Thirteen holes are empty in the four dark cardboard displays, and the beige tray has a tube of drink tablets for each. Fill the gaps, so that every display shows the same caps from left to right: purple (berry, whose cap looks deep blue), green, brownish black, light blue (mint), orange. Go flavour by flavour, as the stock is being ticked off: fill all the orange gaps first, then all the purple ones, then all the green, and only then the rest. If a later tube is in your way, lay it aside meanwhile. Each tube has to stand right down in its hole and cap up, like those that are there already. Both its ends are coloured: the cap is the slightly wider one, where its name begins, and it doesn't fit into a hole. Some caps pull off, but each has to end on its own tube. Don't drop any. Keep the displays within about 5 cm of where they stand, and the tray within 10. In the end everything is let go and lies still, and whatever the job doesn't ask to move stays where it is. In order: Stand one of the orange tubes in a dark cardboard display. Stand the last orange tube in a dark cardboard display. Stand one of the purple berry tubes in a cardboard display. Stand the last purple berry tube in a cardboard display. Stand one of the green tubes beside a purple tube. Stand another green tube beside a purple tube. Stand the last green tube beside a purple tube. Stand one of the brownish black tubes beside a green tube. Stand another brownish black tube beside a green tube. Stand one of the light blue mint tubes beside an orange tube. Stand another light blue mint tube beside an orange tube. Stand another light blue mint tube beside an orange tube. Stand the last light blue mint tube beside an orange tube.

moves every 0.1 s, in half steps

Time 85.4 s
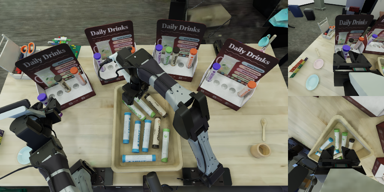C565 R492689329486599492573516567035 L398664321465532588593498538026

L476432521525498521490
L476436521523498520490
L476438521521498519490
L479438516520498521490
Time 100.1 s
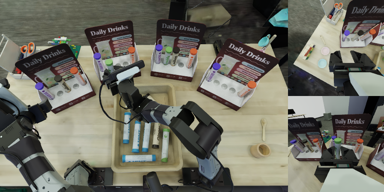C565 R462671364449513585586507551027 L392662312468569565589499545049

R495434520518502517490
R495436520518502517490
R497440517516502516490
R498454511512502511490
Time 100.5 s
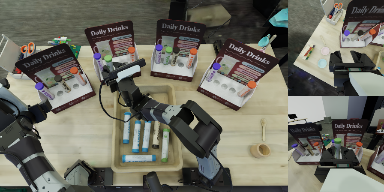C565 R461666366449506586586509551027 L392662313468569565589499545049

R498472503508500507490
R499486502
hold
hold
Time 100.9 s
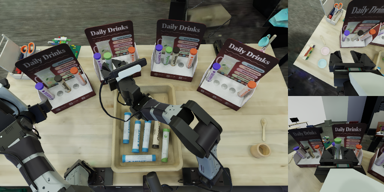C565 R461662367449502586586509551027 L392662313468569565589499545049

R500504500
R498504499
R500504500
R500504500
R500504500
R500504500
R500504500
R500504500
R500504500
R500504500
R500504500
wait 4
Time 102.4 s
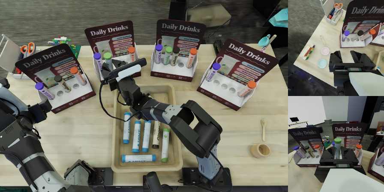C565 R461663367449503586586509551027 L392662313468569565589499545049

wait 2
R496506514503500502490
R492512526506500501490
R486522548511502504490
R484522555516502505490
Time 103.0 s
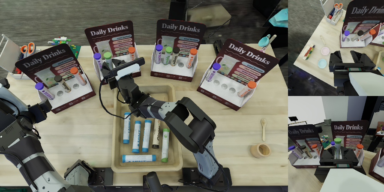C565 R459668372450503586586508550027 L392662313468569565589499545049

R483512553517500507490
R489492531515498506490
R490478522516498509490
R489470519517498510490
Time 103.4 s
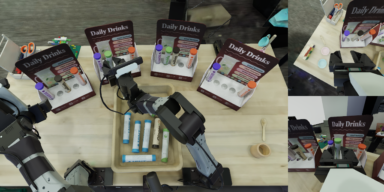C565 R458673379450500587586506550027 L392662313468569565589499545049

R487476523517498510490
R491490520512498507490
R495496516510500506490
R497492510509500505490
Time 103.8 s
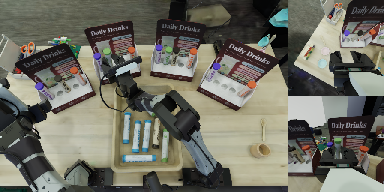C565 R456674382450495586586506550027 L392662313468569565589499545049

R495486509509500505490
R495486509510500506490
R496488511510500506490
R497492510509500505490
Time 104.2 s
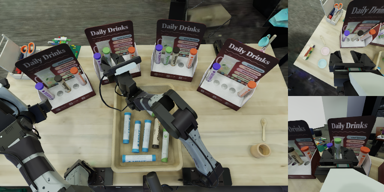C565 R455674384450493586586506550027 L392662313468569565589499545049

R500492504507498504490
R500488500505498503490
R499482497507498504490
R499482497507500504490
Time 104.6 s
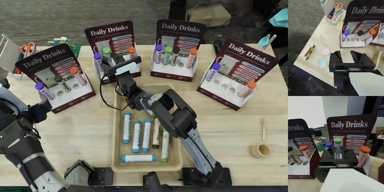C565 R456675385450493586586505551027 L392662313468569565589499545049

R499482497507500504490
R499486497
R499492497
hold
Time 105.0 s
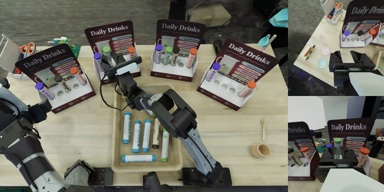C565 R456672385450489586586506551027 L392662313468569565589499545049

hold
R498506499
R498506499
R498506499
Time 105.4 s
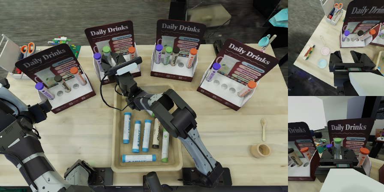C565 R456672385450489586586505551027 L392662313468569565589499545049

R498504499
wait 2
R495508497498498499490
R491514492
R490518494497498498490
R493518496
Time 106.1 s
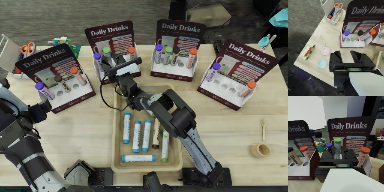C565 R456674385450490586586505551027 L392662313468569565589499545049

R493516496
R493512496497498498490
R493514496
R493516496
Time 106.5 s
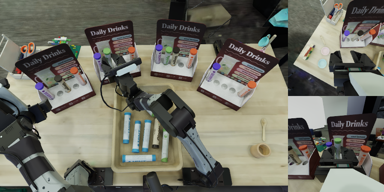C565 R455676385450491586586505551027 L392662313468569565589499545049

R493524496495498497490
R490528497495498497490
R490520497
R490518497
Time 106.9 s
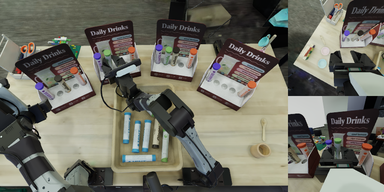C565 R455679385450493586586504551027 L392662313468569565589499545049

R490518497497498498490
R490518497
R496518500
R499516502497500498490
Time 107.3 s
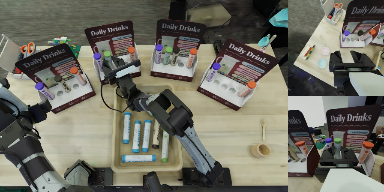C565 R455682385450494586586504551027 L392662313468569565589499545049

R499510502
R499504502
hold
R499504502
R499504502
R500506500
R498506499
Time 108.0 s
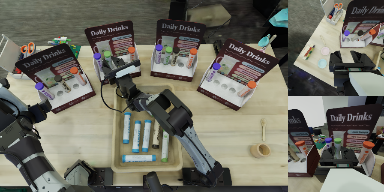C565 R455682386450494586586504551027 L392662313468569565589499545049

R498506499
R500506500
hold
hold
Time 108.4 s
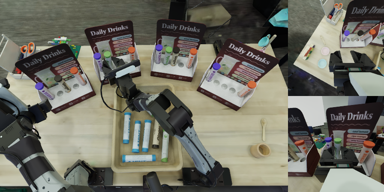C565 R455682386450495586586504551027 L392662313468569565589499545049

hold
hold
R500500500500500500514
R500500500500500500512
R500500500500500500510
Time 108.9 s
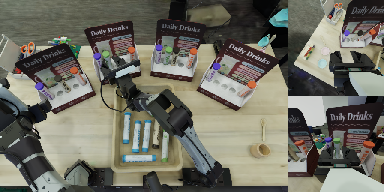C565 R455682386450495586586504551038 L392662313468569565589499545049

hold
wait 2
R506496490
R512490479
R522492469
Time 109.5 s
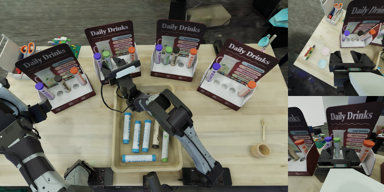C565 R456685385450497586586504550038 L392662313468569565589499545049

R528486459500504500500
R533460447504504505511 L517502507496500495485
R534436437509502508511 L536506514494498490485
R537428440508502509506 L561510519488496481492
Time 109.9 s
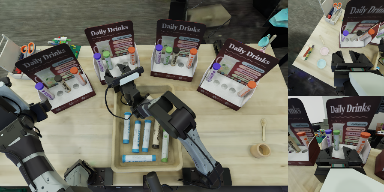C565 R461688377449501586586502551048 L395662314470570565590498544036

R542430451506502510500 L580514518482494476500
R541438466504504509500 L573516510479490476500
R552448474497506505500 L572522500477486475500
R565458480493508500500 L575526495473484475500
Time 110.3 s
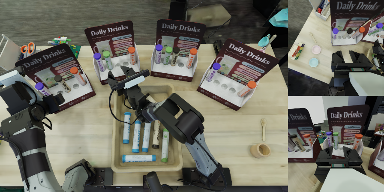C565 R466683371449500586586504551048 L408663320480577560590491542036

R576464481488508497500 L581526496471484474500
R586470483484510495500 L584524495472484477500
R598478487481512493500 L583524492471482479500
R600488484477512491500 L580522489471482479500
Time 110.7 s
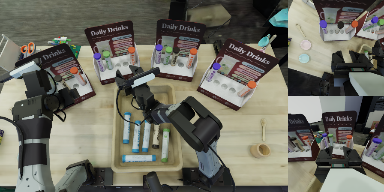C565 R478677368454506588589505546048 L423665323489585551589486543036

R573498486481508493500 L553518484477482484500
R570502483479508492500 L551518483477482487500
R576510477477506491500 L560516484476484489500
R592512472474508489500 L578516489475486488500
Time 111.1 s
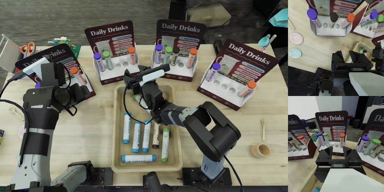C565 R489675366458514590591506542048 L434667325495590543586482548036

R575506479481506493500 L558514487478488490500
R573504478481508493500 L554516483477484491500
R574514471477506491500 L558516483477484491500
R592520465474508489500 L574516487475486490500
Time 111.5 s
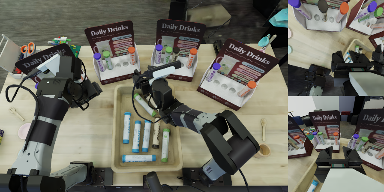C565 R500673364462521590592507538048 L446668327500593536583480551036

R574514471479508492500 L556514484478488494500
R574514469480508495500 L554514483478486494500
R576522465476508493500 L562514480476486493500
R593526459473508491500 L577516482475488490500
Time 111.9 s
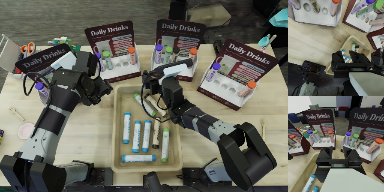C565 R511672361466528590594508533048 L457669329504595530581479555036

R575518467479508492500 L560516479478490494500
R570520462479508492500 L557518477478488494500
R572528456476506493500 L561518478476488493500
R588530452474508492500 L578518481474488492500
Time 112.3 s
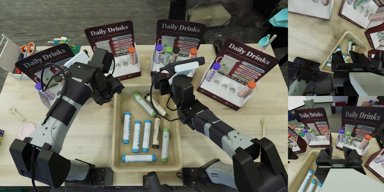C565 R522670358471535589596508528048 L468671330509597524578478558036

R574524460480508495500 L560518477477490496500
R567524456478508494500 L556520475477490496500
R568530449476506493500 L560522477477488496500
R585530445474510492500 L573526482477488496500
